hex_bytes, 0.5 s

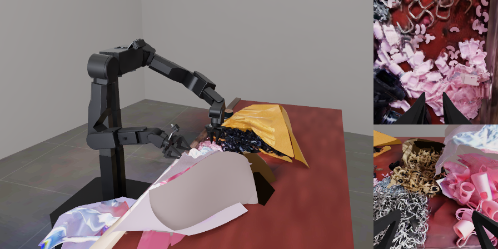R -8 721 1589, 86 38 -35, -37 0 -93, 100. L 149 788 1878, -7 99 -16, -91 0 41, 23. Camera 819, 0 34 94, 100 0 0

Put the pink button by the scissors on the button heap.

80080080080080080001A7F081475C7EC7E1828C03
